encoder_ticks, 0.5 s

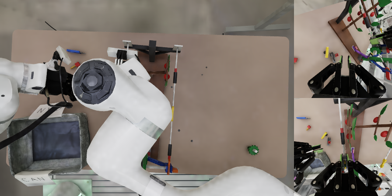R joints 24 27 30 -74 -12 97 59, 476 78 216, -3 0 -100, -7 -100 0, 18. L joints 8 2 -11 -123 -51 110 66, 503 202 152, -11 -74 -67, -63 -47 62, 23. Camera 455 -8 852, 2 2 -100, -1 -100 -2
2320,2355,2386,1200,1912,3155,2719,18,2142,2074,1920,645,1467,3301,2802,23

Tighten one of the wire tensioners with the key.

2320,2355,2386,1200,1912,3155,2719,0,2111,2003,1882,547,1518,3545,2854,23
